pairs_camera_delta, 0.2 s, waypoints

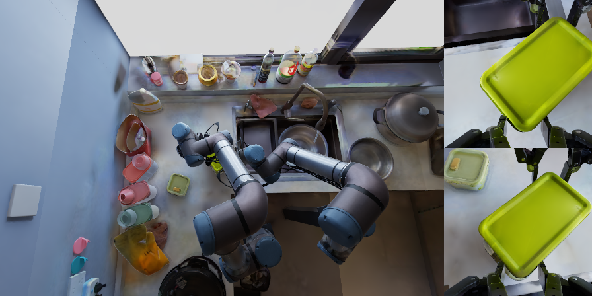R 39 77 1228, -34 18 92, 14 -96 24, 48. L -110 9 1247, 22 27 94, -14 96 -24, 48. Camera 1339, 0 -25 -97

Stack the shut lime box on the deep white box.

R: position x=+9 y=+0 z=+1 rotation rx=+0.0 ry=+0.0 rz=+0.1 grip=+1 | L: position x=-7 y=+2 z=+3 rotation rx=-0.3 ry=+0.3 rz=+0.0
